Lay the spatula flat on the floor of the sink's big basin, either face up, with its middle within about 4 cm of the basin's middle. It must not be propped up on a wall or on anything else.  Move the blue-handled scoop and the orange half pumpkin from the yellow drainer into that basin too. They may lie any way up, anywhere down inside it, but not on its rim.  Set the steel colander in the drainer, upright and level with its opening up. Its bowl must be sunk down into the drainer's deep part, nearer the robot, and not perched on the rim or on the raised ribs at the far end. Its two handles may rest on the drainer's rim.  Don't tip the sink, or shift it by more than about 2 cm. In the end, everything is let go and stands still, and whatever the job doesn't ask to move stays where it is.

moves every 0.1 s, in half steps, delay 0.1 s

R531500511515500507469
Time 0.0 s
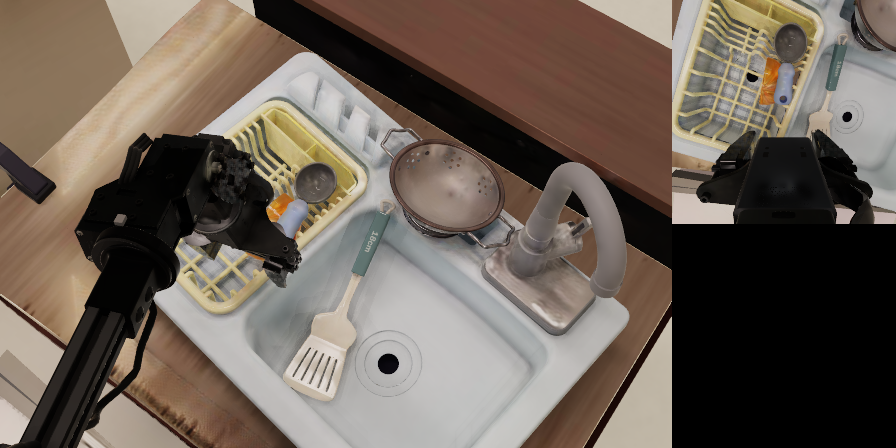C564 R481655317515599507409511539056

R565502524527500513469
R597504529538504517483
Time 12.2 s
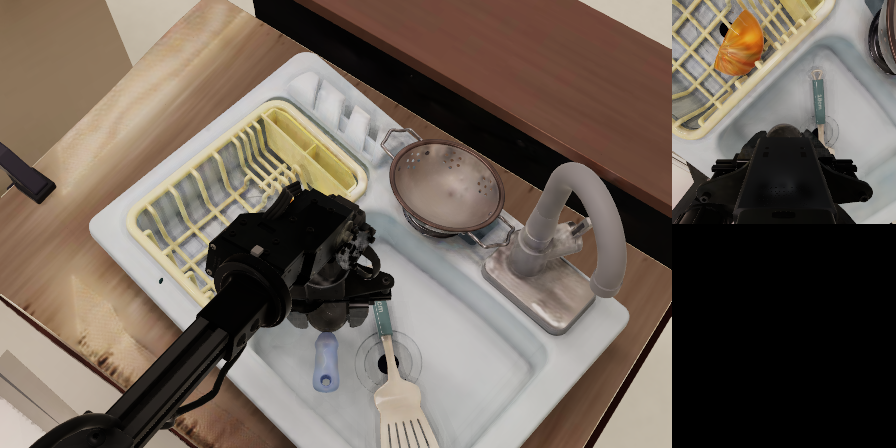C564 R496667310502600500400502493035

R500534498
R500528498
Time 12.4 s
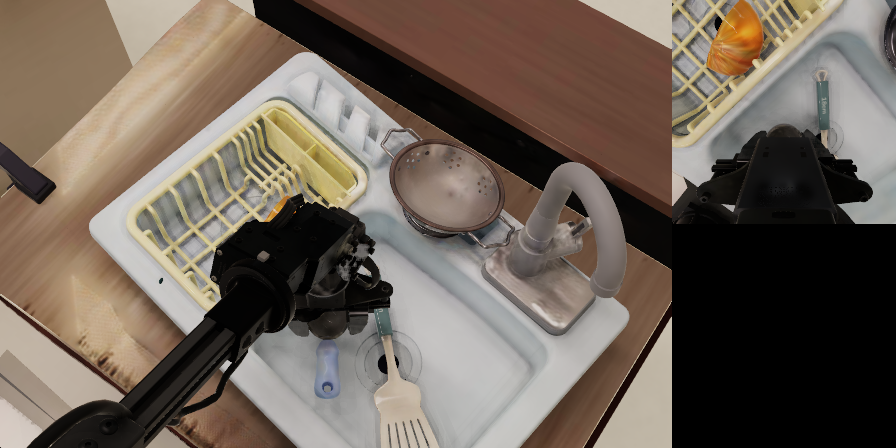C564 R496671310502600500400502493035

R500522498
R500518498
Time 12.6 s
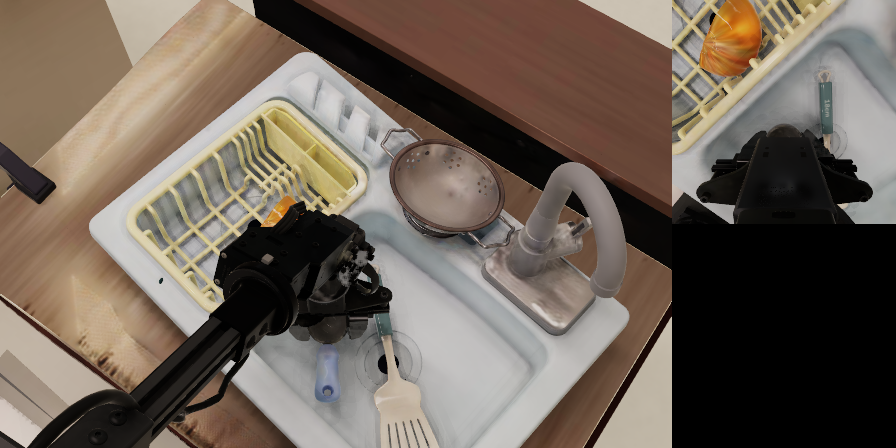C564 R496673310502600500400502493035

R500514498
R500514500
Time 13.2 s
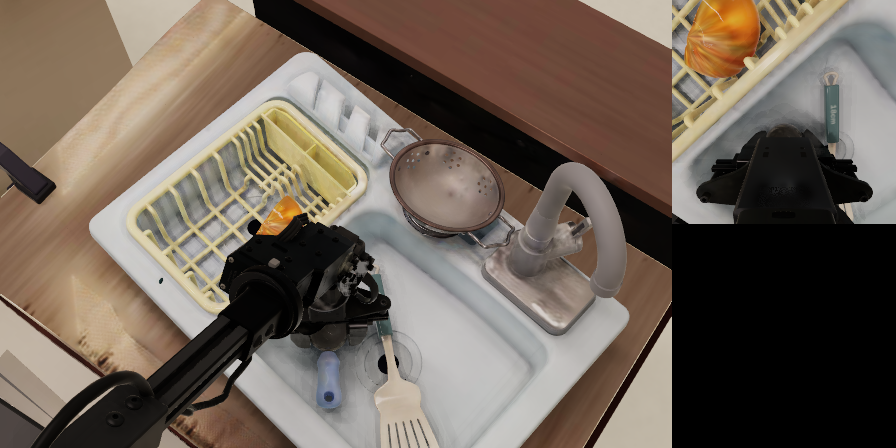C564 R496677309502600499400502492035

R500500500502500502516
R502500500502502500513
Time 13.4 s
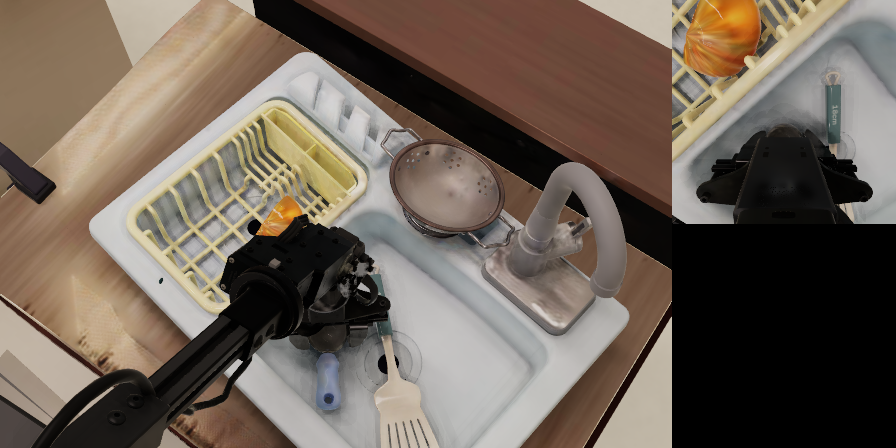C564 R496677310501600500400501491048

hold
hold
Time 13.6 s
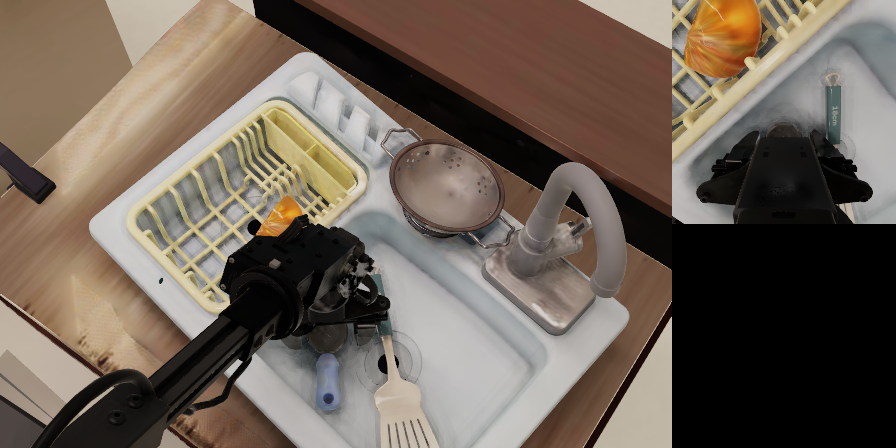C564 R496678310502600500400502491049

hold
hold
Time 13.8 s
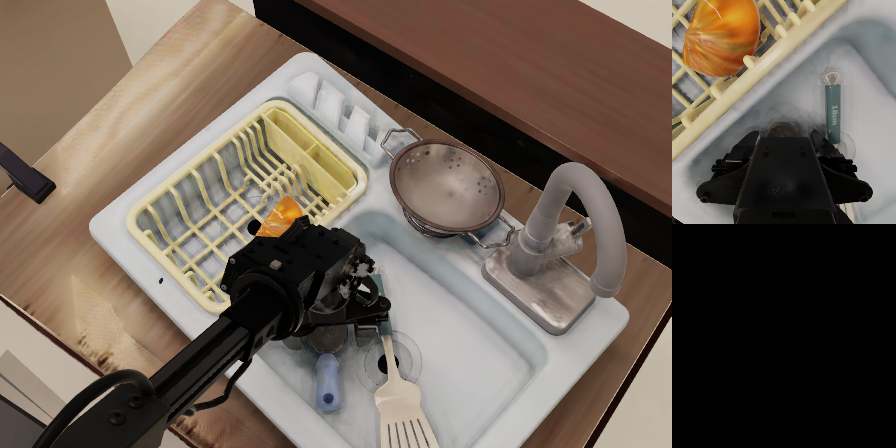C564 R496678309502600500400502492049

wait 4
R498470500
R498442500
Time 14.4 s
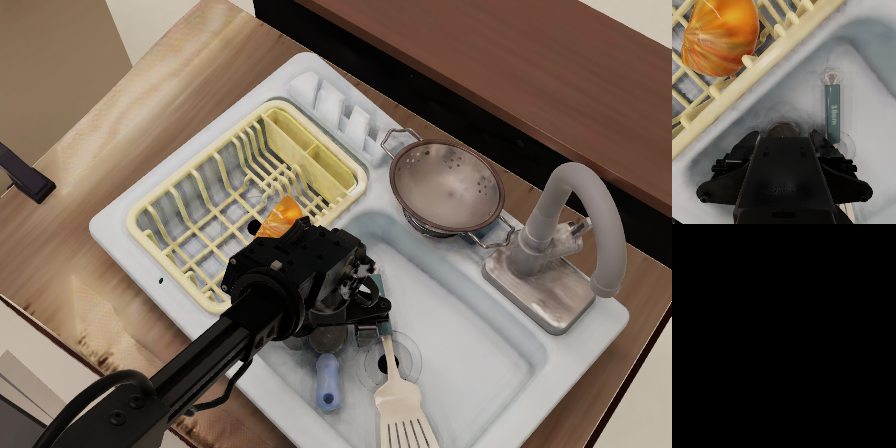C564 R496677309501600499400501492049

R497414508495526486485
R498394522491552471485
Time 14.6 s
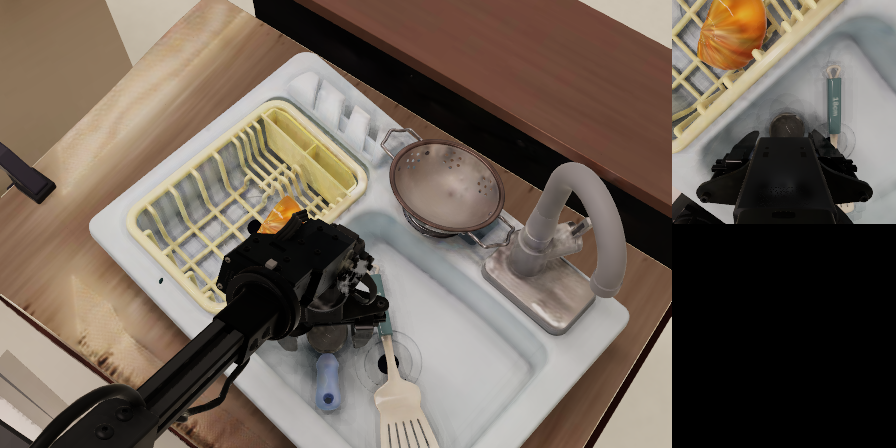C564 R497670308503600496400503505043

R486406542485554467492
R471426557481552468500
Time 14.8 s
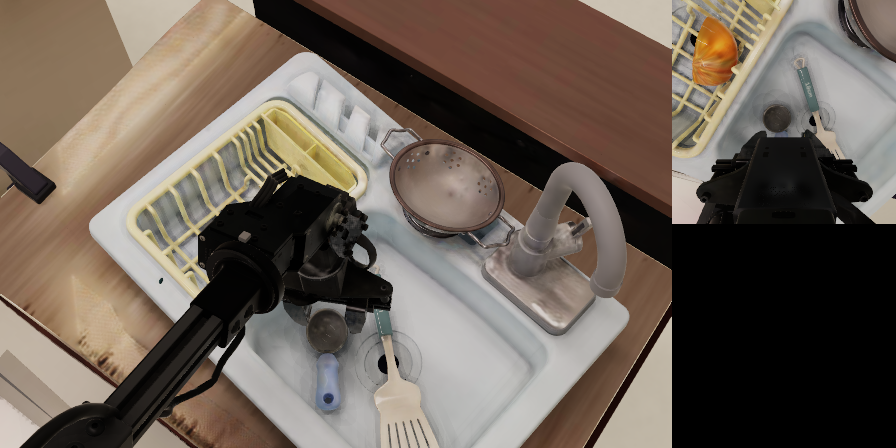C564 R496659311513599490405516528035

R460458582475550472500
R449490601472552477500
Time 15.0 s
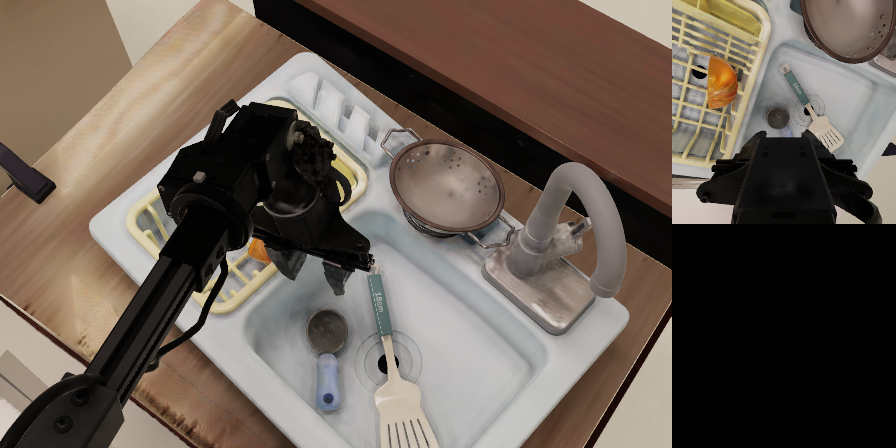C564 R493652319520596479416528546035

R453530579476534484500
R463556550483516492500
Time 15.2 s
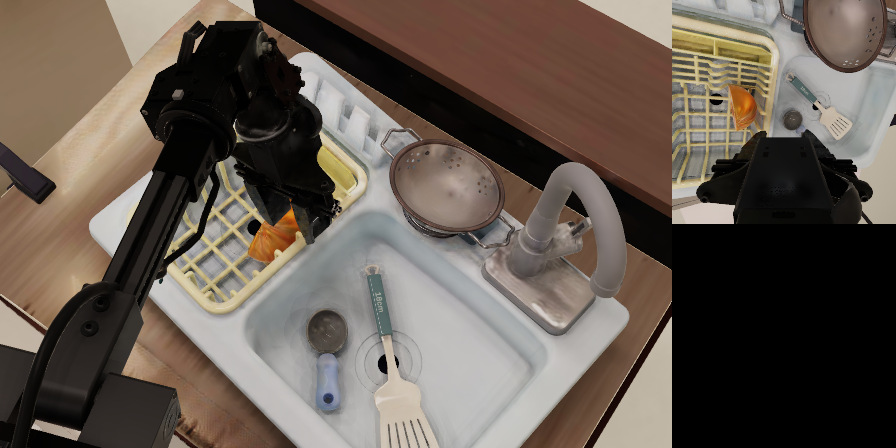C564 R488654329521593470425536556035

R478546520489506495500
R489538507
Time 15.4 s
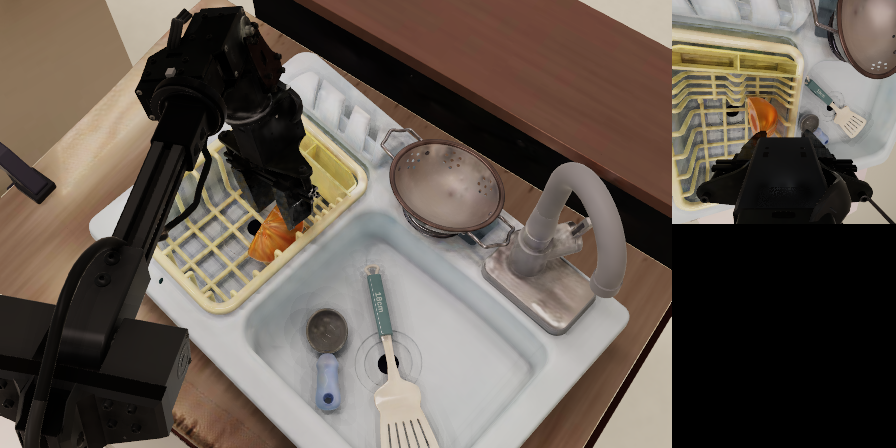C564 R486661330521591463428540557035

R492518503
R496504502
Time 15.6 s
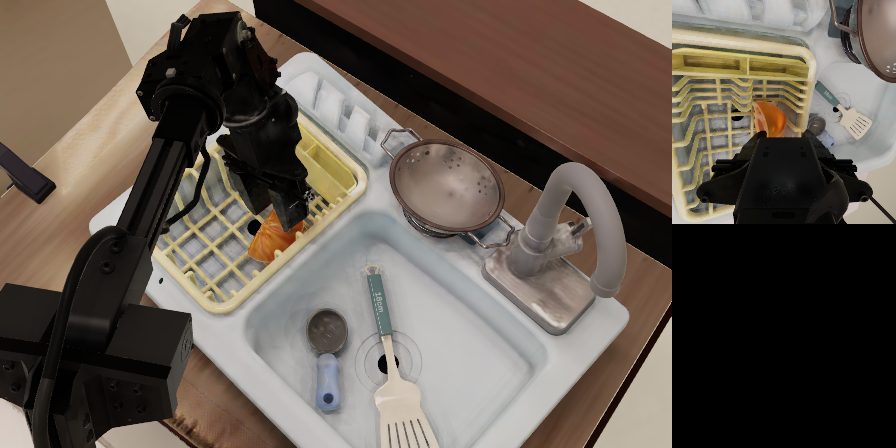C564 R486662331521591464428540557035

hold
hold
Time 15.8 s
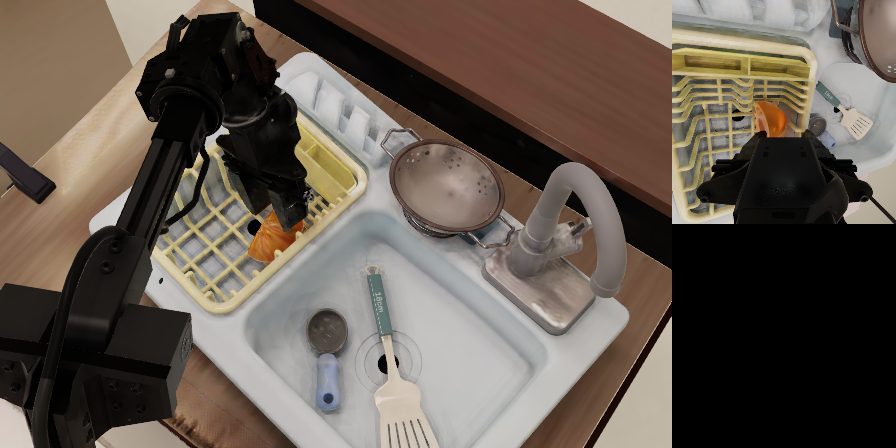C564 R485662331521591464428540557035

hold
hold
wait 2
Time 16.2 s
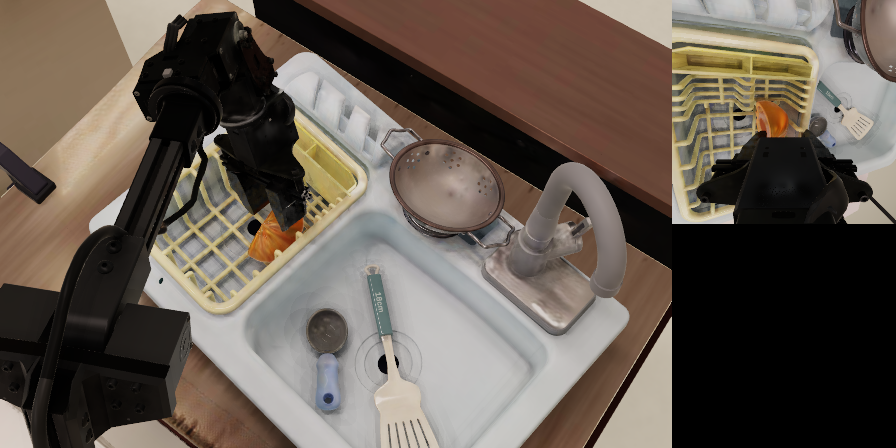C564 R485662331522591464428540557035

hold
R498510500
R496520498
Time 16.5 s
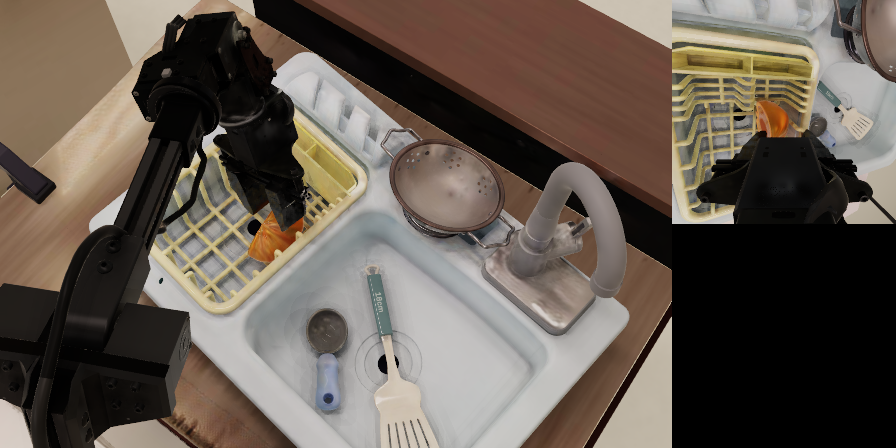C564 R485662331522591464428540557035

R496522498
R498514498
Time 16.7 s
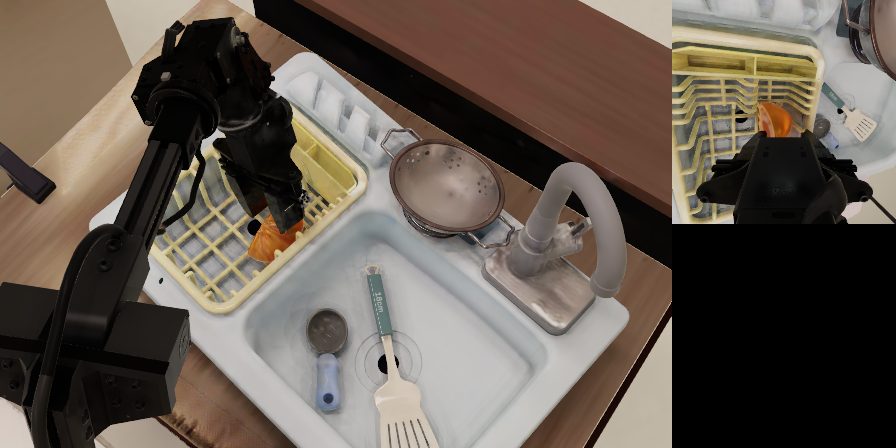C564 R485664331522591464428540557035

R496510500
R496512498
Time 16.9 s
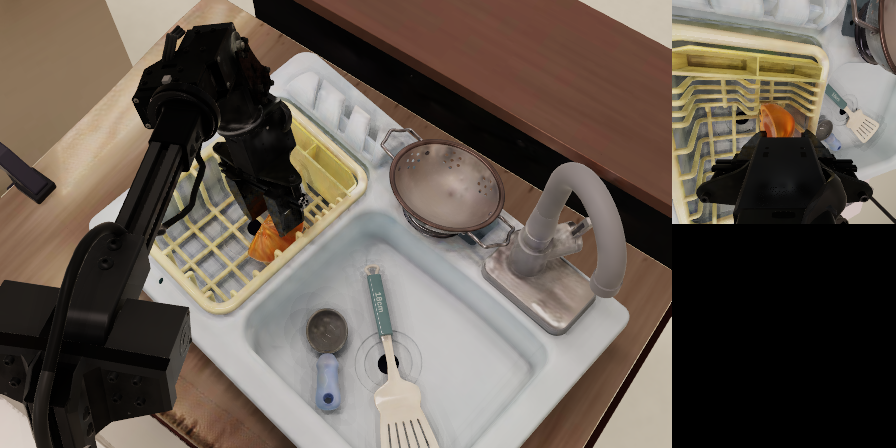C564 R485665331522591464428540557035

R496516498
R496518500
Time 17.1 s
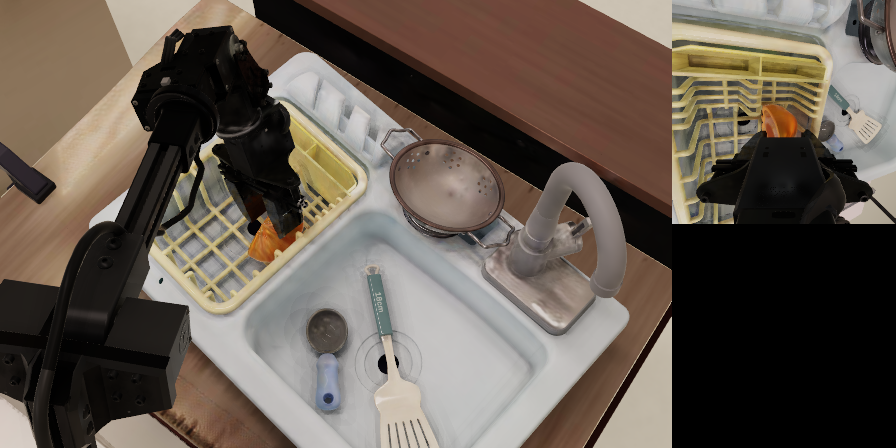C564 R484666331522591464428540557035

R496514500
R498508498500500502464
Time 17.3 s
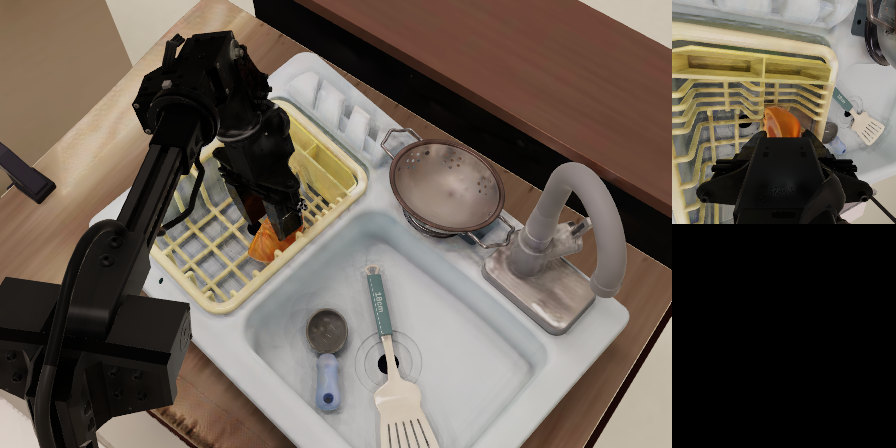C564 R484668331523590464428541556035

R498504498500500502464
R498502498500500502474
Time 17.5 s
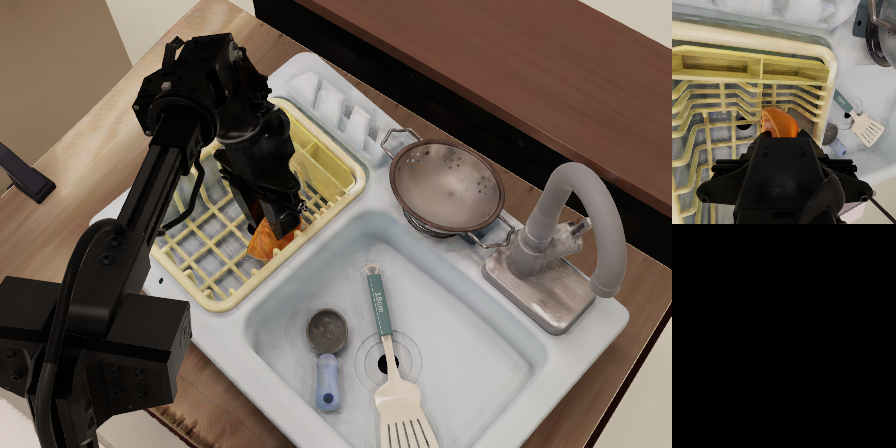C564 R485668331524590464428541556026

R498502498500502500474
R498502498500502500474
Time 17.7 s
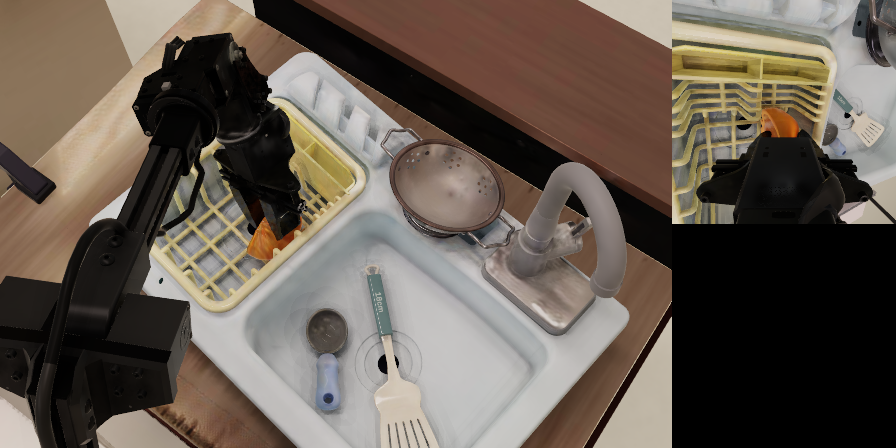C564 R484668331524590464429541557026

hold
hold
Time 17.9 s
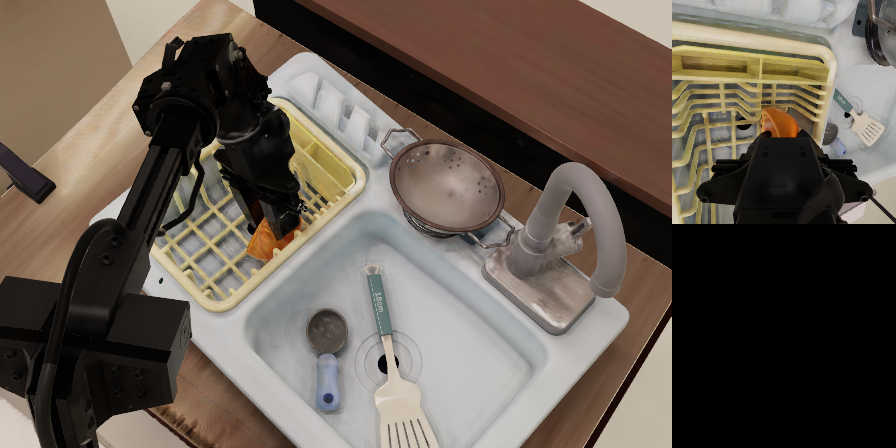C564 R484668331524590464429541557026

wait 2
R498460502
R494418505
R510396497509496507490
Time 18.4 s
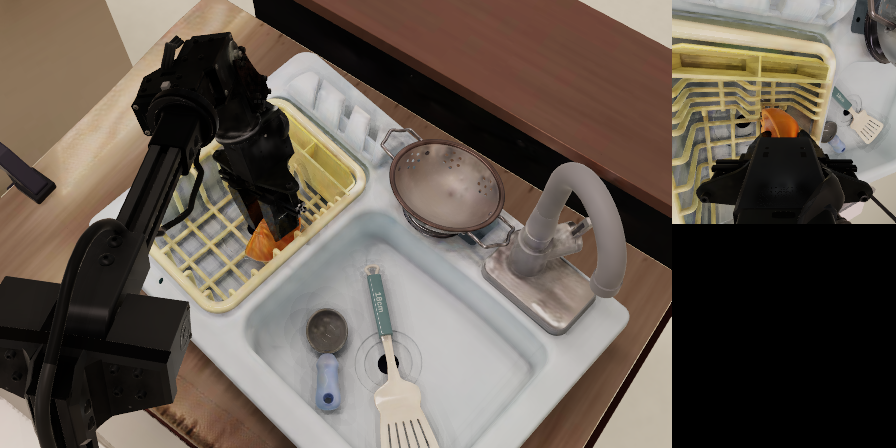C564 R484664330523589460429543556026

R527388493523492514490
R546428474523496514490
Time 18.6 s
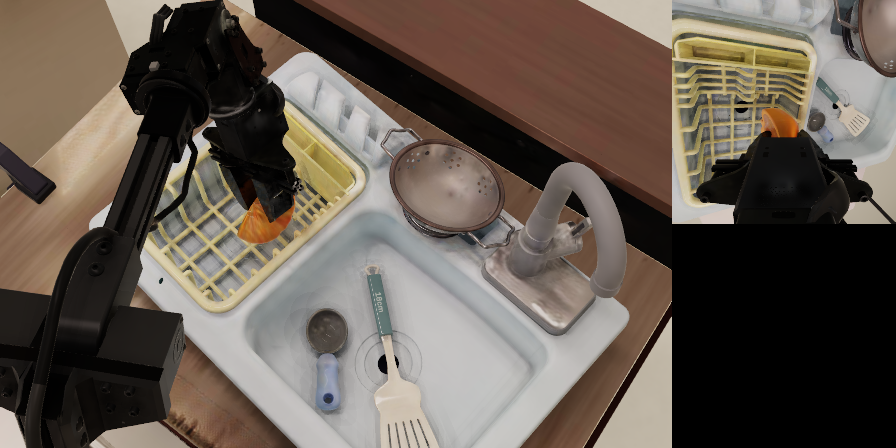C564 R483654331520593468423535554026

R564468460519500508490
R568488455513500509490
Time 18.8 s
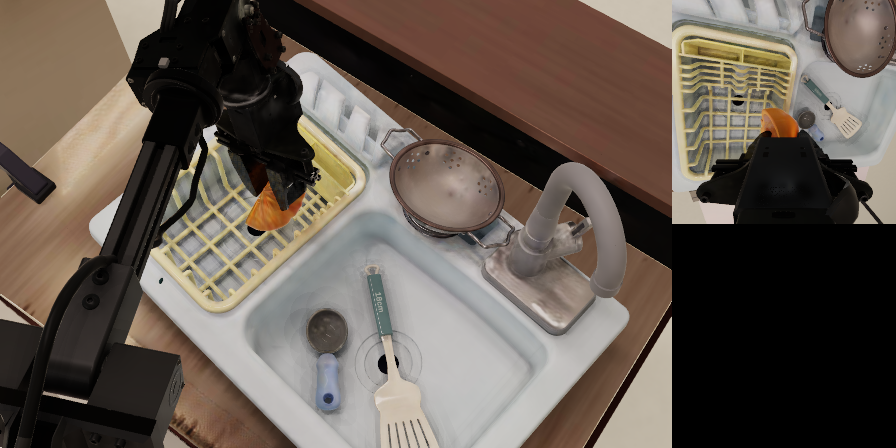C564 R490650327516595475422528556026

R543494470507502505490
R543494470511502505490
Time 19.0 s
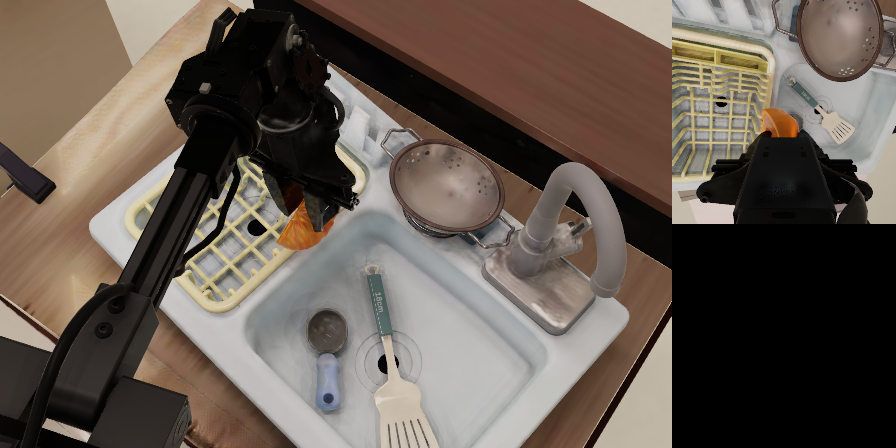C564 R495650324514596477422525557026

R553498465513496509490
R564496456513498507490
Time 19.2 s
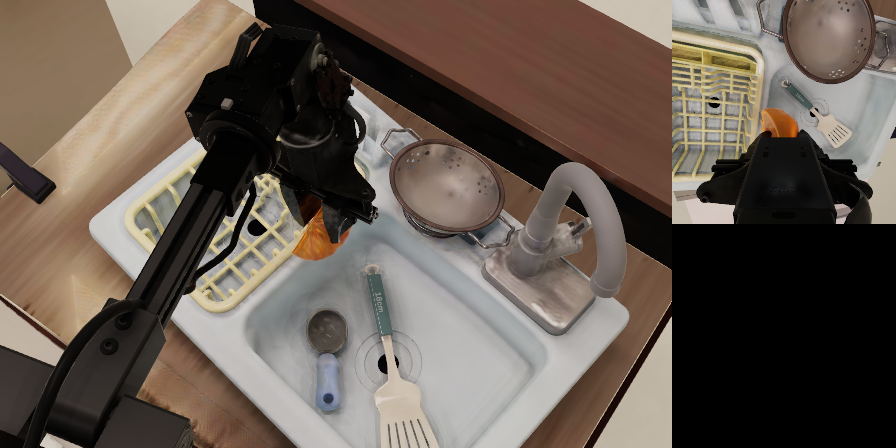C564 R499650321510598481418519554026

R549494467508502503490
R543498468509502505490
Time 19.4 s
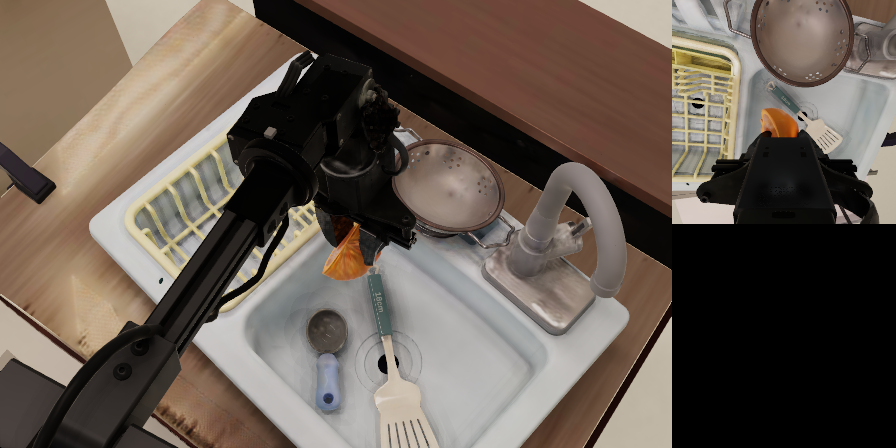C564 R505651317508598484419516556026

R553502463513496509490
R564502456513498509490
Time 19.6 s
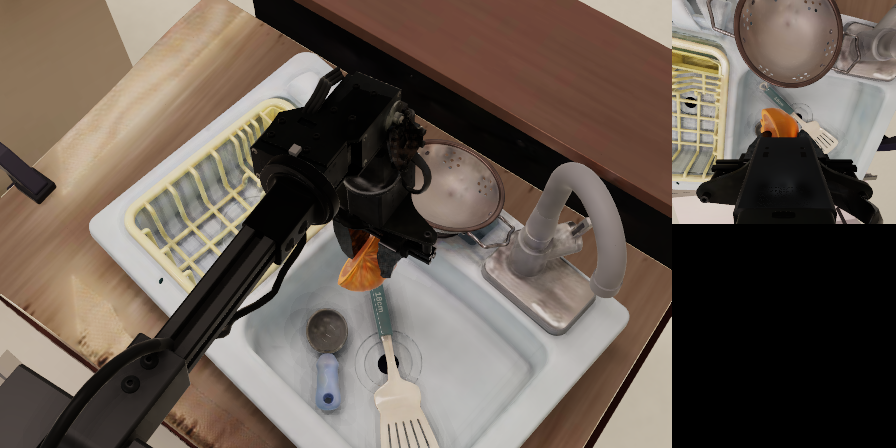C564 R508652315505599488416510553026

R547498467509502505490
R536518475509500505490
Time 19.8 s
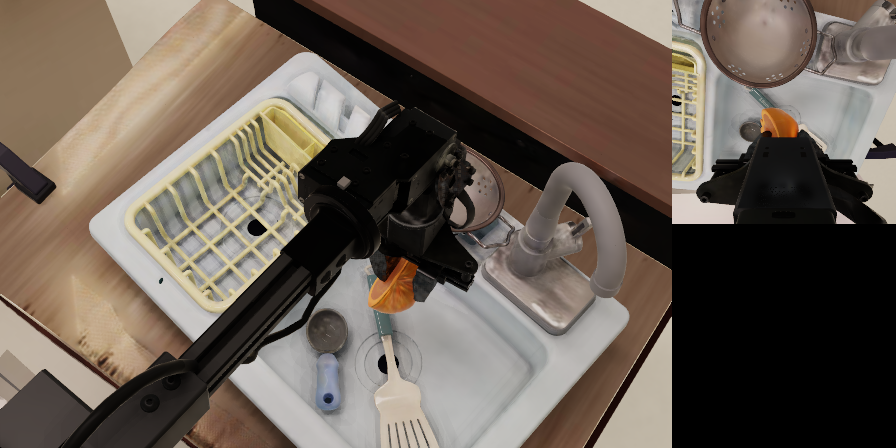C564 R514652311502600491417507555026

R536542475513496511490
R536548473513496513490
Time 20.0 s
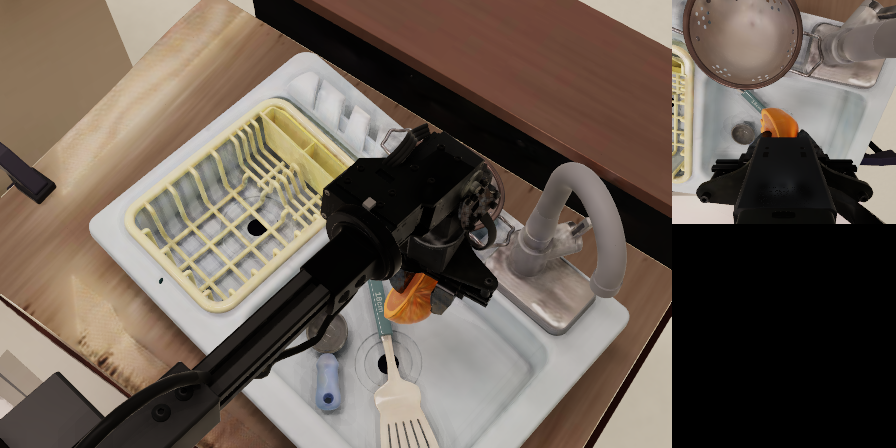C564 R516655310499600497414501551026

R532530475507500507490
R515530487505500506490
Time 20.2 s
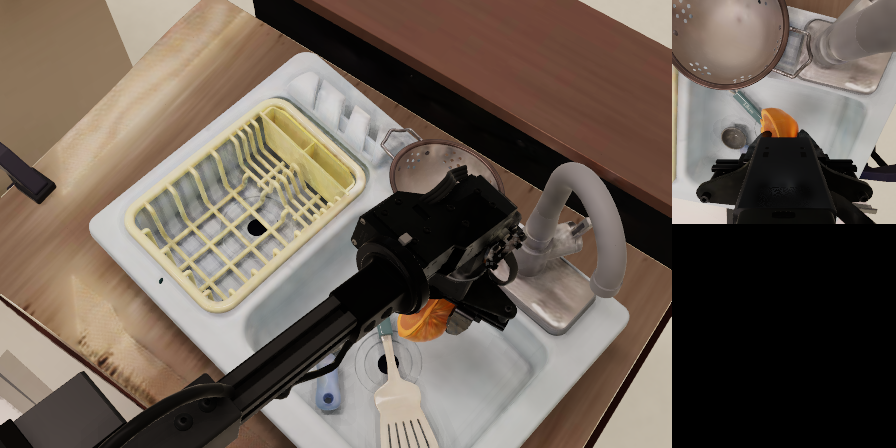C564 R519659307496600499414497551026

R506532497507498505490
R504534496505498508490
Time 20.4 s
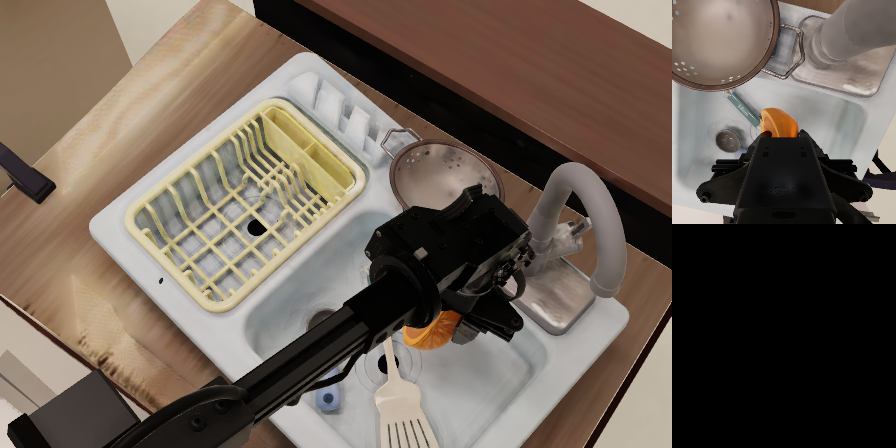C564 R519663307494600502414494550026

R506526495505498506490
R506520495
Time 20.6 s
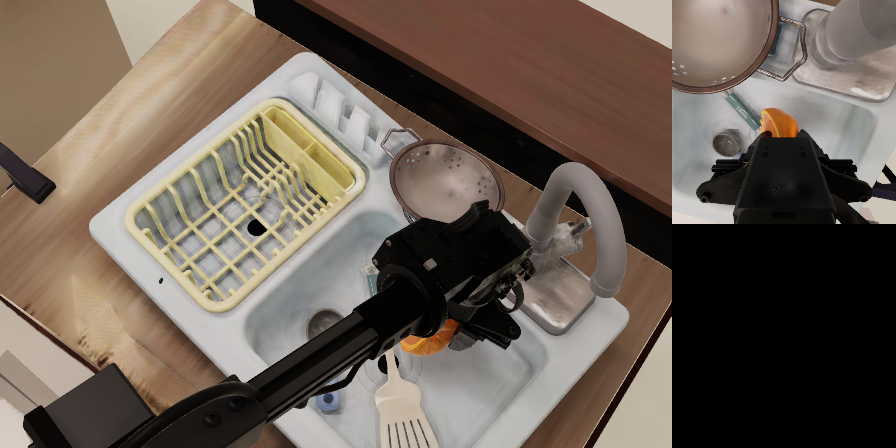C564 R519666307491600504413491549026

R506516495502498502490
R504514496
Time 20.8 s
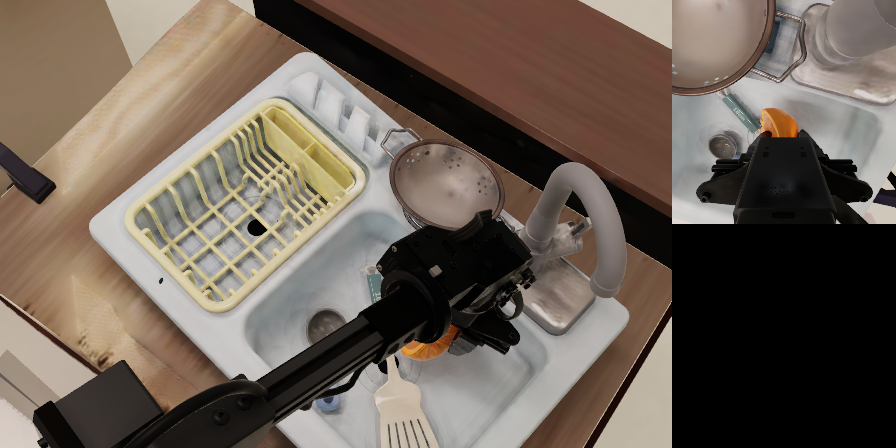C564 R519668307491599504413490548026

R506512497502500502490
R506512497
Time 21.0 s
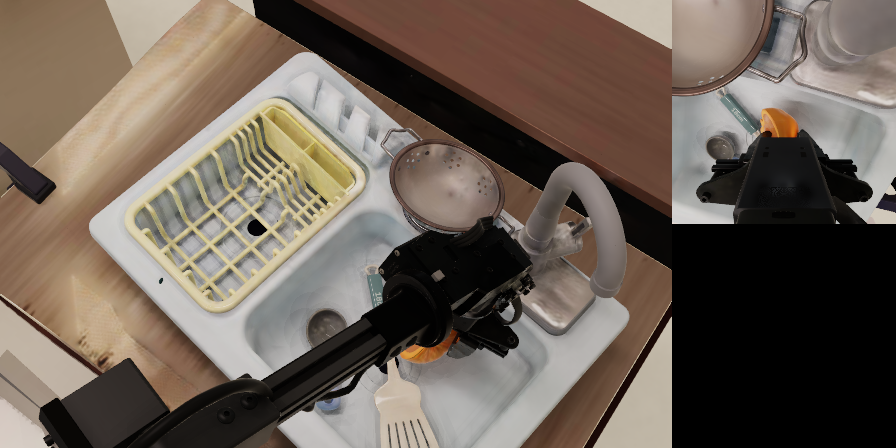C564 R519669307490599505413489548026

R506514497502500502490
R504508498
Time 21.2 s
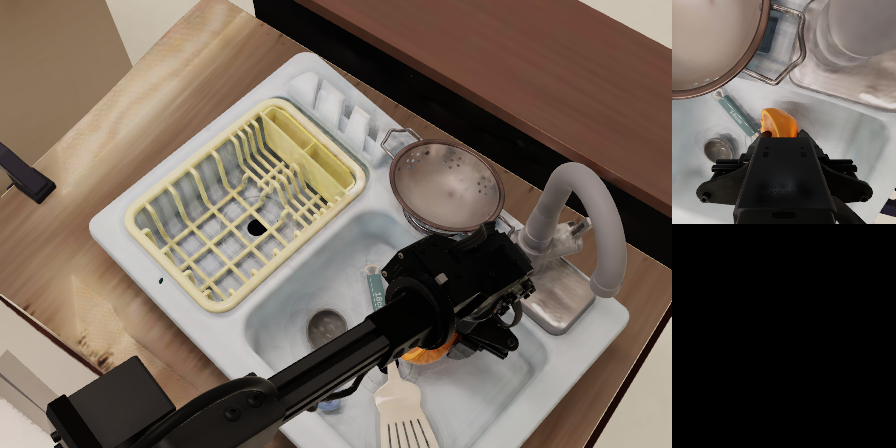C564 R519671307489599505413488548026

R506502495502498500516
R504498498502498500516
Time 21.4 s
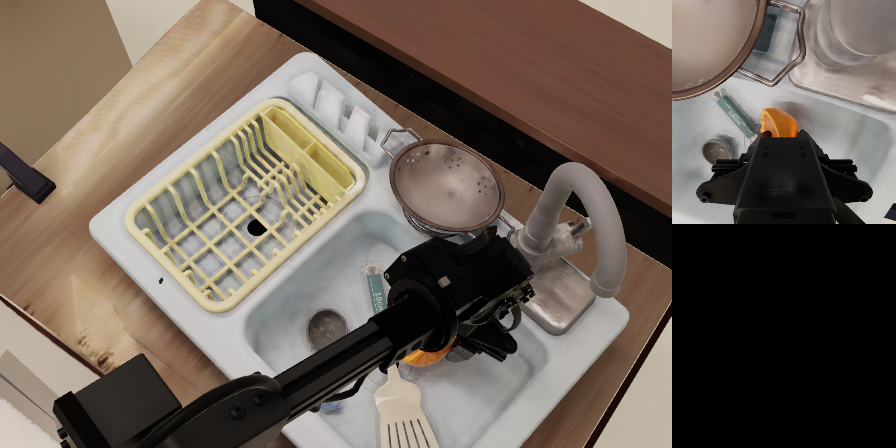C564 R519671307489599506413487547028

R506496497500500500513
R504496498
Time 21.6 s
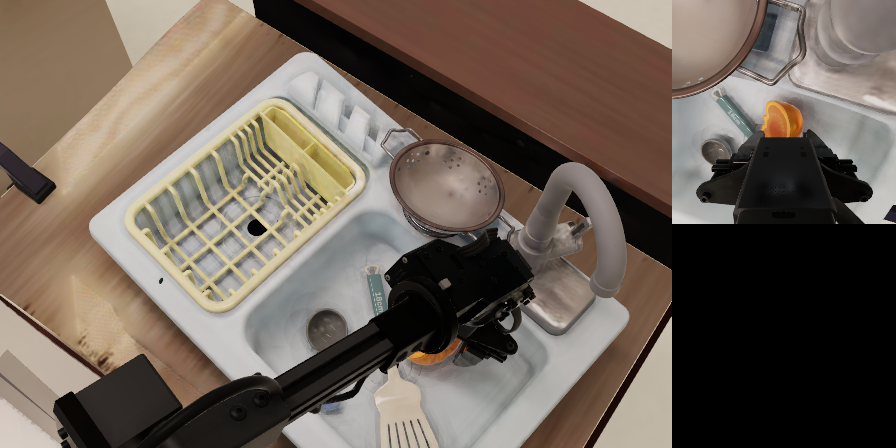C564 R519672307489599506413487547040

R504496498
R504496498
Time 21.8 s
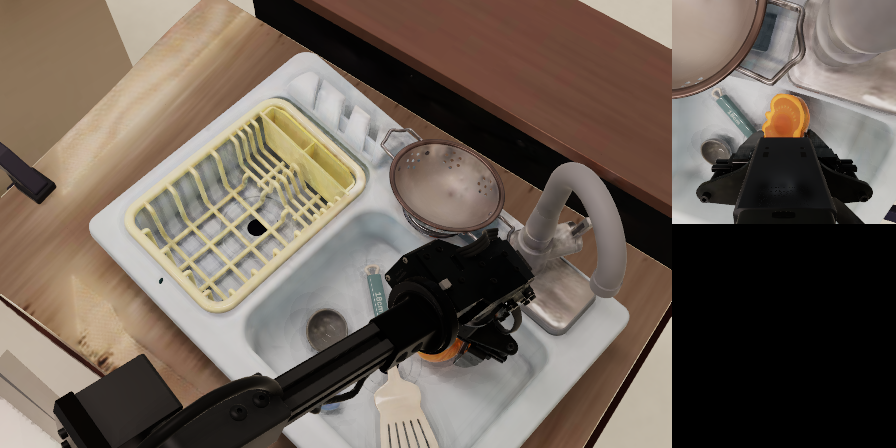C564 R520672307489599506413487547040

hold
hold
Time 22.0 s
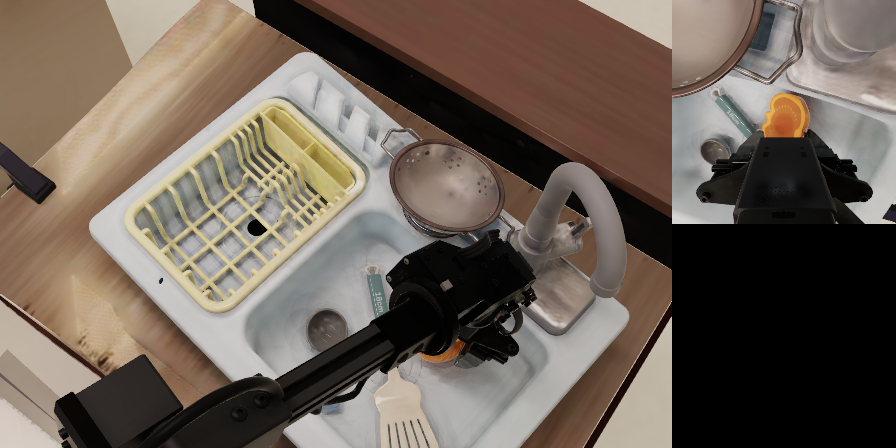C564 R520672307489599506413487547040

hold
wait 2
R500472500
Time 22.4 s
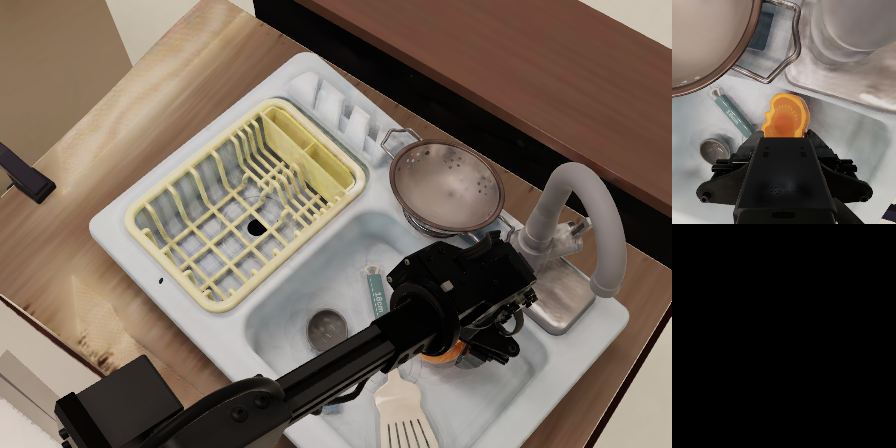C564 R520672307489599506413487547040

R500442502
R495414513494480497485
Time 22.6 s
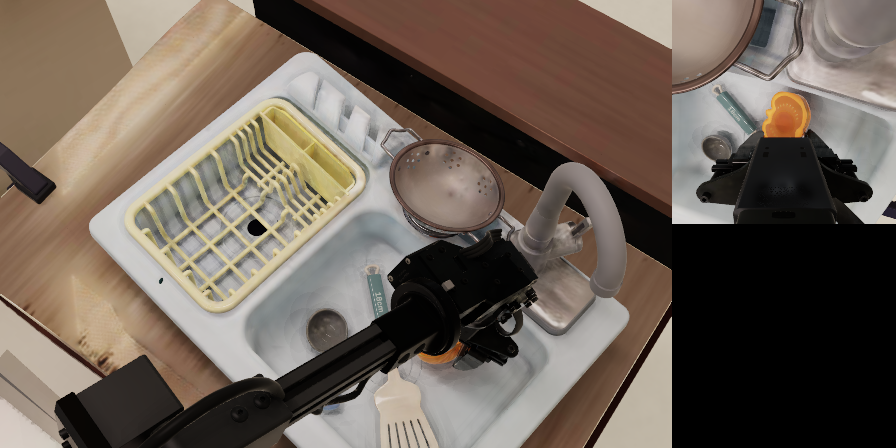C564 R519668306486599504413486547040

R492392523489460491485
R483404550485446485492
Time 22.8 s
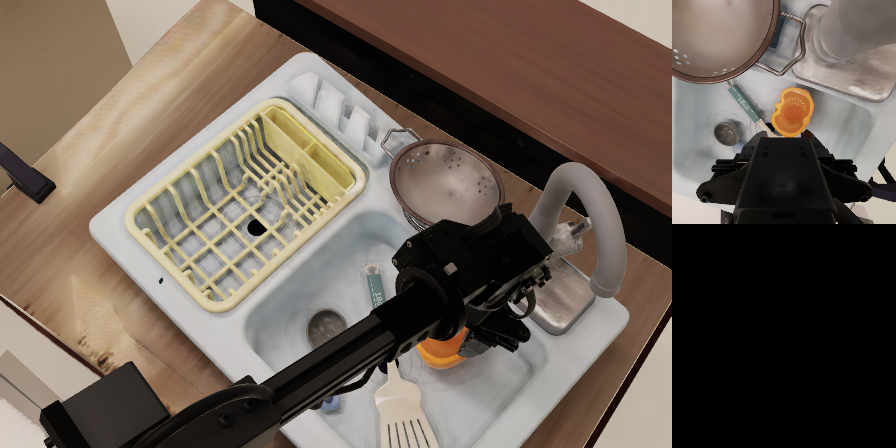C564 R520657306488599499408489538027

R469422575484440483500
R457458597487442485500
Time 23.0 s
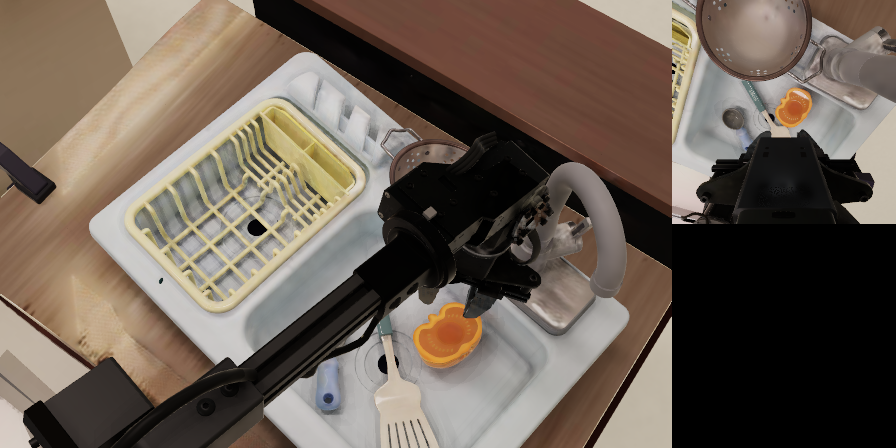C564 R518647313496600492402498518026

R454490607485446487500
R458516590487460491500
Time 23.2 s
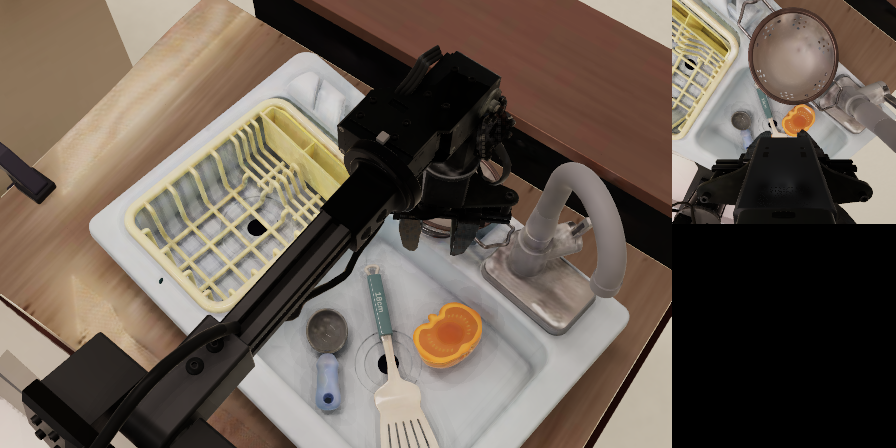C564 R514645323503599487400503500026

R464530570493472493500
R477532536496486496500
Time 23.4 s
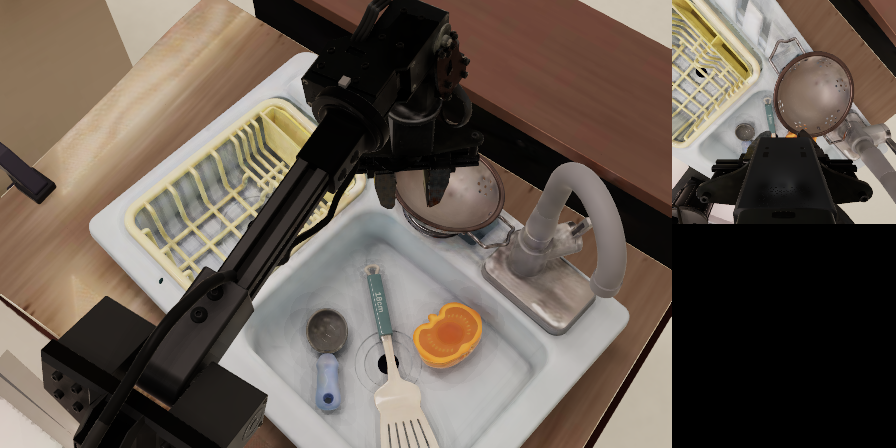C564 R510648330506599484401504489026

R488528517
R495514509
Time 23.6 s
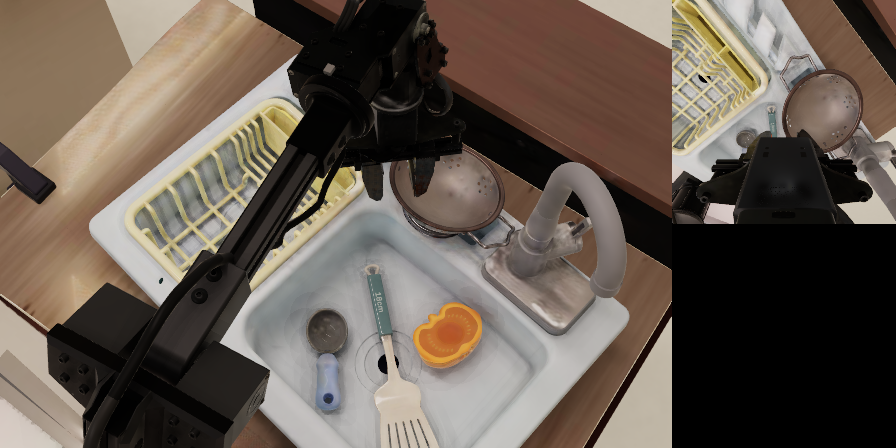C564 R510650332507599485401505487026

R496506504
R496504504
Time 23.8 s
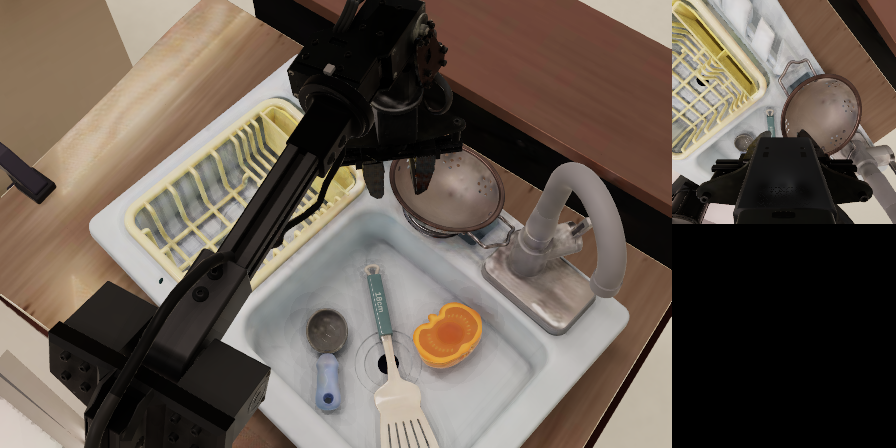C564 R510651332507599485401505487026

R496504504
R496502504
R496502504
R496502502
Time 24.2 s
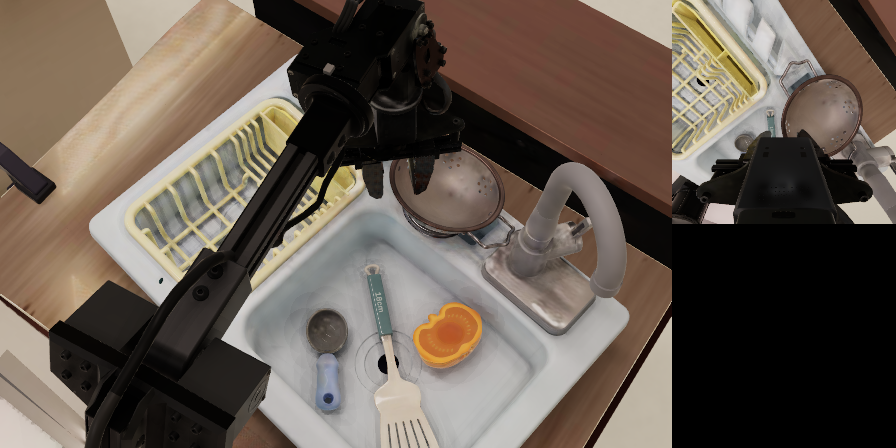C564 R509651333507599485401505487026

hold
hold
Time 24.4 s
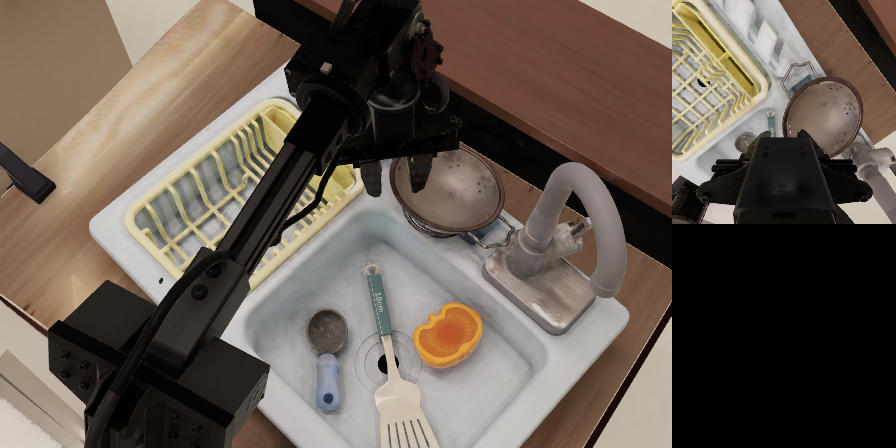C564 R509651333507599485401505487026

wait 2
R502512502
R504520502
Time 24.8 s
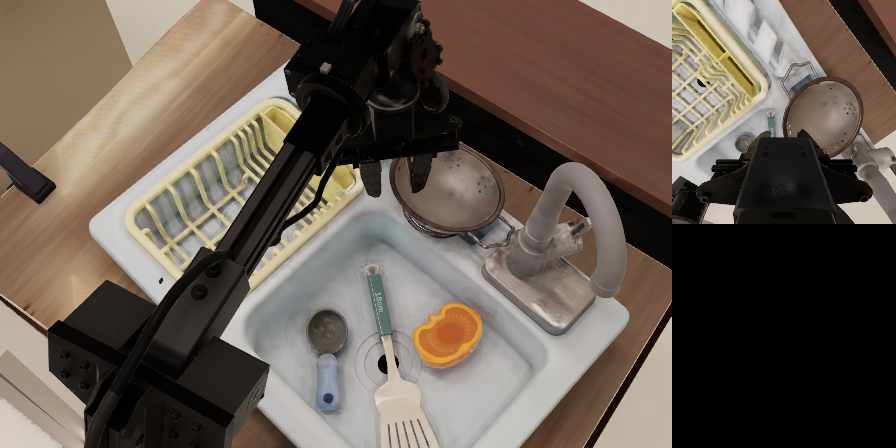C564 R510652333508599485401506487026

R504522502
R504512500
